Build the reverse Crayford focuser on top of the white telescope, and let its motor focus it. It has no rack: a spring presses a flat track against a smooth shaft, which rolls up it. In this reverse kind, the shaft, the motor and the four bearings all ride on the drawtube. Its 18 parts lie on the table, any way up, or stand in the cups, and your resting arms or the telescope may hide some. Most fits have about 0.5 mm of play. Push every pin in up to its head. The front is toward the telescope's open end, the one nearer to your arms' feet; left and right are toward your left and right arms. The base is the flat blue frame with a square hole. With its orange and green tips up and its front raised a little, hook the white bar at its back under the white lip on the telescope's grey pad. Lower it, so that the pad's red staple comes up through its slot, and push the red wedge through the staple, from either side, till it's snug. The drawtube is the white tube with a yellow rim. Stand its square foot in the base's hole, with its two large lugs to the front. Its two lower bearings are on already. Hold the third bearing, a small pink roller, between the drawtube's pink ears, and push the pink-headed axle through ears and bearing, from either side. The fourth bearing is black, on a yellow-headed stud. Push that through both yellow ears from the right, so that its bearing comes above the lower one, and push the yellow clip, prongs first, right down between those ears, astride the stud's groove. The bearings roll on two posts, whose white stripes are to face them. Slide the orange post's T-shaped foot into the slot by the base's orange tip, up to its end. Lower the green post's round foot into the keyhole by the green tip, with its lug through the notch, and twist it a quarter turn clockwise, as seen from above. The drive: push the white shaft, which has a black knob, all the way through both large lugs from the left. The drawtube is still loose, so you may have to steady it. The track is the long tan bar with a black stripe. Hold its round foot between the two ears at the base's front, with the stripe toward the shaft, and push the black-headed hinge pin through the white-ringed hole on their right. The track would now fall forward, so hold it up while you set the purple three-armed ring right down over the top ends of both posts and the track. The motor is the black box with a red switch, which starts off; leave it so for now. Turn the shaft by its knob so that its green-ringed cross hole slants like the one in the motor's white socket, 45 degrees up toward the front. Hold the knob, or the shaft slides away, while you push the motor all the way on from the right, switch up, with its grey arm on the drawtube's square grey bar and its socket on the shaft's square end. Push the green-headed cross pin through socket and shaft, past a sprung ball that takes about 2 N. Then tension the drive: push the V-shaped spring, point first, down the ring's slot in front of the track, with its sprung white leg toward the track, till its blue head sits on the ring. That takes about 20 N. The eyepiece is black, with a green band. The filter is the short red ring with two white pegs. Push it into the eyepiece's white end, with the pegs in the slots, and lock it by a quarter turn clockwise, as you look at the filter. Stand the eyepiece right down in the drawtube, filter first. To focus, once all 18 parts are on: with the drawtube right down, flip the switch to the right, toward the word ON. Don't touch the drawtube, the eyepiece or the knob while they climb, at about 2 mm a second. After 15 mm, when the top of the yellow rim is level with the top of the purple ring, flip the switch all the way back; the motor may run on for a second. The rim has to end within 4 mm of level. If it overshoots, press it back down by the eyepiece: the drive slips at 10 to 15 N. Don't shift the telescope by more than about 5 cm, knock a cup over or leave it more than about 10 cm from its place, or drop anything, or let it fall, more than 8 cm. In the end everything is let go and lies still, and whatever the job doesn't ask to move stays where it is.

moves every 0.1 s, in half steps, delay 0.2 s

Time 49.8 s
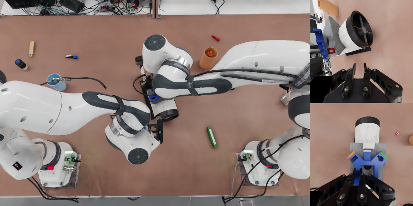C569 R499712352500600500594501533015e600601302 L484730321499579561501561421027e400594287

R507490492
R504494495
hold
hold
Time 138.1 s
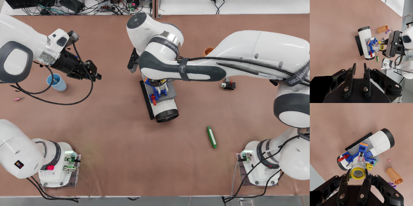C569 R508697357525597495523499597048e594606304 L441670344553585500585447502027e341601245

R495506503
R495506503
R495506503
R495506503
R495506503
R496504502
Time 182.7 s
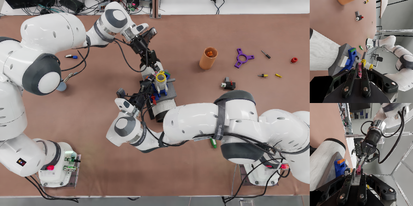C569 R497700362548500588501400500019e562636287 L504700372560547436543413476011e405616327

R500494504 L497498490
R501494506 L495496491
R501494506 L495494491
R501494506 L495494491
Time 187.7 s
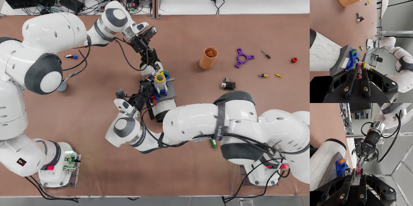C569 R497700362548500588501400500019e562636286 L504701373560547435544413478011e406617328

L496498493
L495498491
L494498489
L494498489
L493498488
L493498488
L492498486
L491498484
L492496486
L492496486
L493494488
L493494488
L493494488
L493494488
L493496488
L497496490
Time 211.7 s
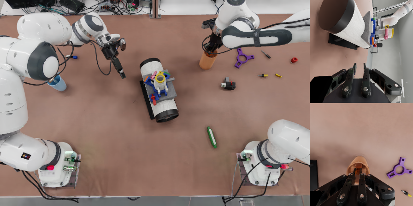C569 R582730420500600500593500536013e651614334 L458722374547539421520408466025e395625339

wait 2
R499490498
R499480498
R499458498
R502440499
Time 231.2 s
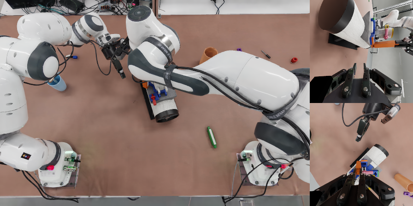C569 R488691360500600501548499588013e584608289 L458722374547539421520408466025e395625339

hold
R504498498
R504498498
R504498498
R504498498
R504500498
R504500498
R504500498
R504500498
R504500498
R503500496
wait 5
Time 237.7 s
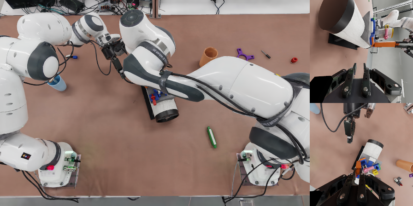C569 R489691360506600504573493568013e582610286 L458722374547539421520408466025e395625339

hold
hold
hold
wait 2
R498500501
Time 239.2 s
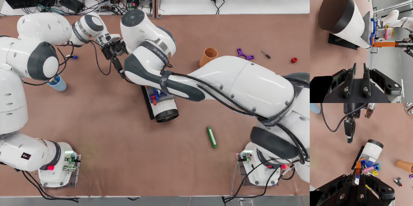C569 R489691360505600505572493569013e582609286 L458722374547539421520408466025e395625339

R497502504500496500490
R497502504
R497500504500490500490
R499500503500486500490
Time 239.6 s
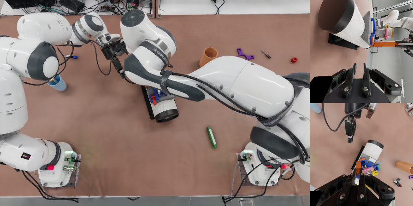C569 R489691360505600505571493570013e582609286 L458722374547539421520408466025e395625339

R499502503500484500490
R501502502500484500490
R501502502500482500490
R501500502500482500490
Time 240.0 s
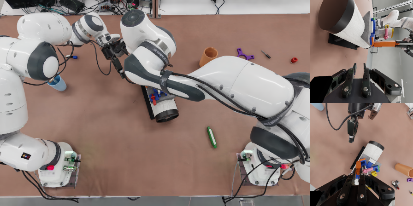C569 R489691360505600505565493575013e582609286 L458722374547539421520408466025e395625339

R501500502500484500490
R501500502498486501490
R502500504498486501490
R502500504498486501490
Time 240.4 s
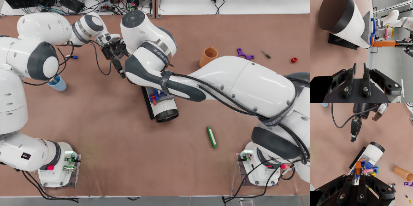C569 R489691360505600506559492581013e582609286 L458722374547539421520408466025e395625339

R502500504498486501490
R502500504498488501490
R502500504500490500490
R502500504500492500490
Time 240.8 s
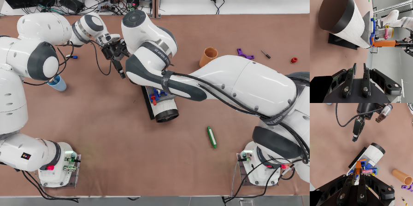C569 R489691360505600506553492584013e583609286 L458722374547539421520408466025e395625339

R505500504500494500490
R505500504498494501490
R505500504
R505500504498496501490
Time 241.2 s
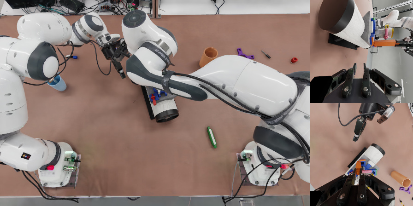C569 R489691361505600507550492586013e583608287 L458722374547539421520408466025e395625339

R504500503
hold
hold
hold
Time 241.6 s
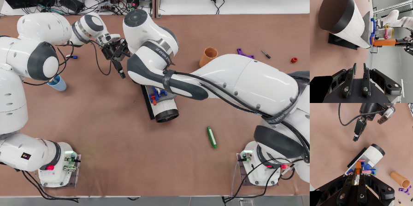C569 R490691361504600506548492587013e584608287 L458722374547539421520408466025e395625339

hold
hold
hold
R502502504
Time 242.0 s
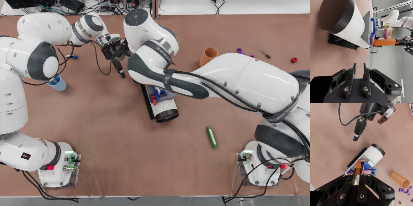C569 R490691362504600506548493588013e584608287 L458722374547539421520408466025e395625339

R503502505
R505502509
R506502511
R506502511
R506502511502500499490
R506502511
R506502511
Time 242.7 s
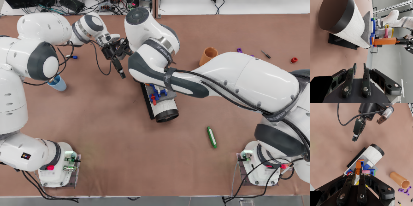C569 R490691363504600506548493588013e584608288 L458722374547539421520408466025e395625339

R507502512
R508502514
R508502514
R508502514
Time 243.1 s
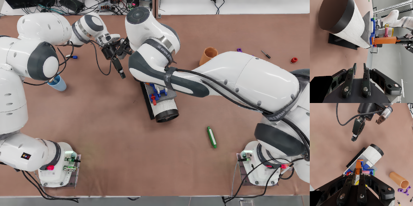C569 R491691364504600506548493588013e584608288 L458722374547539421520408466025e395625339

R506502511
R504502507
R503502505
R502502504
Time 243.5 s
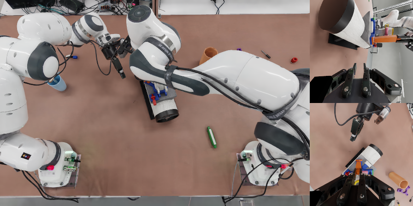C569 R492691365504600506548492588013e584608288 L458722374547539421520408466025e395625339

R502502504
R502502504
R502502504
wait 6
R501500502500500500514
R500500500500500500514
R500500500500500500514
R496500497500500500507
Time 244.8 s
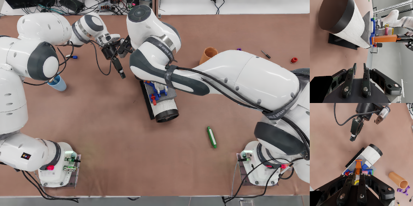C569 R492691365504600506548492588016e584608289 L458722374547539421520408466025e395625339

R491484491
R488468486
R496444500
R505420513499500498500
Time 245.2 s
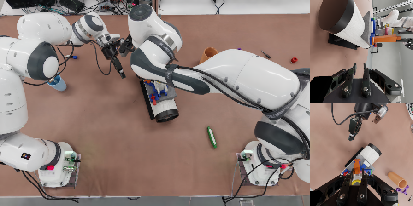C569 R493691367504600507548492588027e584608289 L458722374547539421520408466025e395625339

R521416534501502497500
R530420552502502495500
R537432564502502495500
R526452549
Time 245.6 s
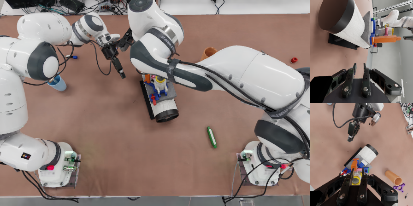C569 R495683370505600508548491587027e585607289 L458722374547539421520408466025e395625339

R527458551500502496500
R530458552501502493500
R537454560502502492500
R526462549502500492500
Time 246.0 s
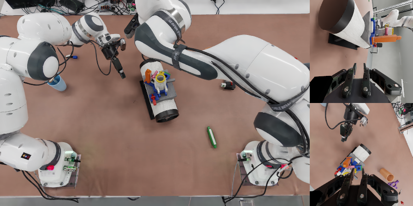C569 R502676379507599508549490587027e586607293 L458722374547539421520408466025e395625339

R530466552502500492500
R536468554502500492500
R544466560503500489500
R531472549502500492500
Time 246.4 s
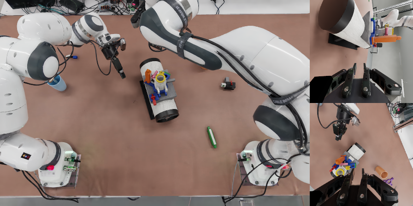C569 R509670387509599509549488586027e587607296 L458722374547539421520408466025e395625339

R535472549502500492500
R542472548502500490500
R552470554502500490500
R539474543502500492500
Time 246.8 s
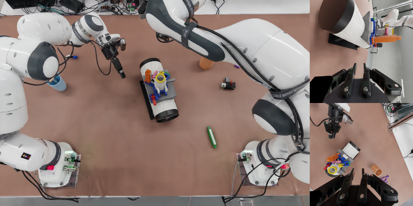C569 R517667394512599509549486586027e588608299 L458722374547539421520408466025e395625339

R544474544501500493500
R550476542500500491500e507508530
R559474546500500491500
R544476535501500493500
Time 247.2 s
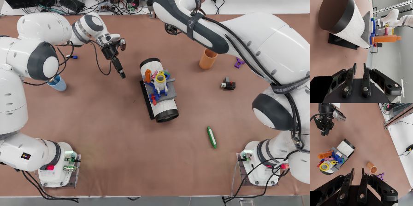C569 R527663402516598510549483586027e590608302 L458722374547539421520408466025e395625339

R548476531499500494500
R554474528499498494500
R563472530497498495500
R550474521
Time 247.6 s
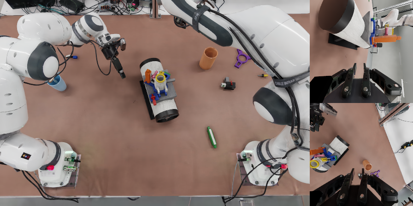C569 R535662409519598511549481585027e591608304 L458722374547539421520408466025e395625339

R558476519496498497500
R564476518497498495500
R574480519497498495500
R556484511
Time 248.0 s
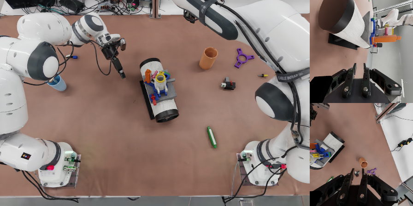C569 R545660414522597511547480586027e593607306 L458722374547539421520408466025e395625339

R561488508495498498500
R566490508495498498500
R576492511495498498500
R558492507
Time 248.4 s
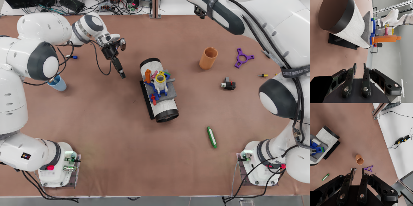C569 R558658419526596510546478586027e596606307 L458722374547539421520408466025e395625339

R561494508496496500500
R564496509
R573498513497496499500
R556498506
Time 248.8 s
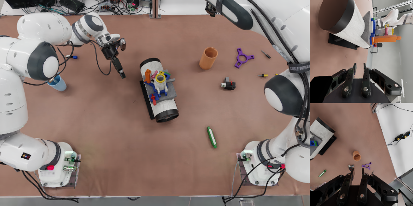C569 R568658421527596509545479587027e599604308 L458722374547539421520408466025e395625339

R559500505498496501500e542480498
R562500505497496499500
R571504505497494499500
R553500501
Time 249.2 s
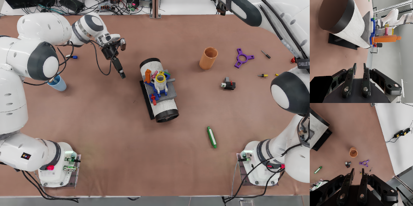C569 R581659424531595508544479588027e603602308 L458722374547539421520408466025e395625339

R555504500497496504500
R558506498497496504500
R571510501496494502500
R556506499
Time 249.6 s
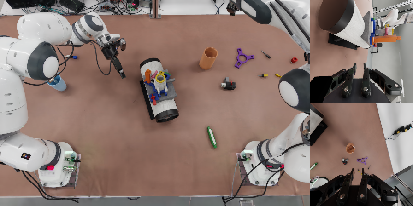C569 R592661425532595506542480589027e607600307 L458722374547539421520408466025e395625339

R558510498499496503505
R562512496498496501505
R571516496498494501505
R554510496
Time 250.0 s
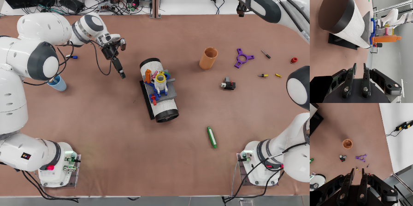C569 R603663426533594505540481590029e611598307 L458722374547539421520408466025e395625339

R555514493497494504500
R559516491497494504500
R568522491497494504500
R553516492
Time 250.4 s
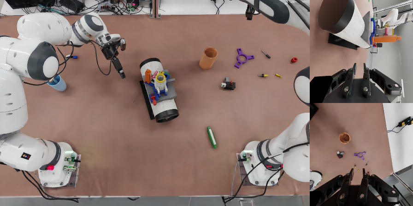C569 R614667426534594504538483591032e615597306 L458722374547539421520408466025e395625339

R553520490499496503500
R555522489499494503500
R563528487499494503500
R548520488500496504500
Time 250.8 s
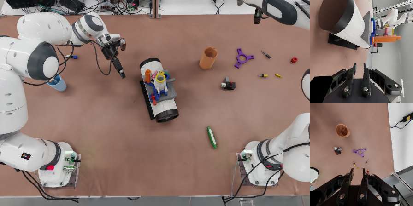C569 R625672425535594502536485592032e618596305 L458722374547539421520408466025e395625339

R550524487498496505500
R549528485498494505500
R558534485500492504500
R544524488500494504500
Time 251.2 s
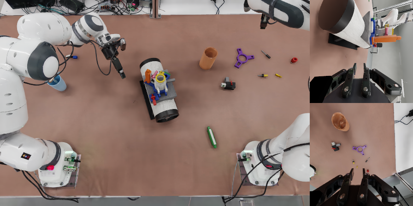C569 R634679423535594500534487593032e622595304 L458722374547539421520408466025e395625339

R543530484500496504500
R542534482500494504500
R551542482500494504500
R540530485500496504500
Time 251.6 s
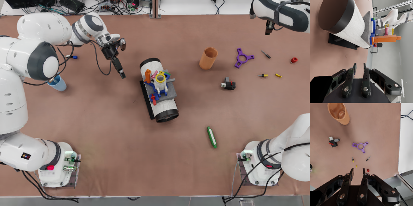C569 R644687420536593499530489595032e625594304 L458722374547539421520408466025e395625339

R539534484500496504500
R538538482500494504500
R541546480499494507500
R532534483501496506500
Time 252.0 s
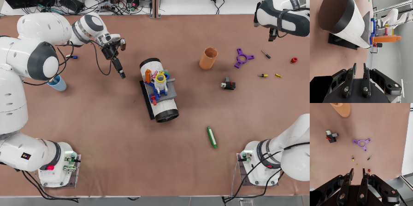C569 R652695416536593498528492596032e626594304 L458722374547539421520408466025e395625339

R532538483501496506500e529496496
R532544483501496506500
R534552479501494506500
R525536484501496506500
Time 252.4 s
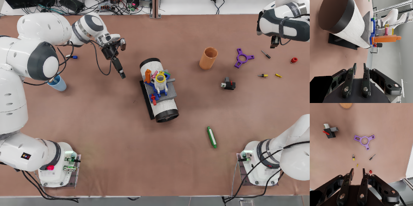C569 R657704413534594497526494596032e627594304 L458722374547539421520408466025e395625339

R523542483500496504500
R521548484500494504500
R525560482500494504500
R521548489
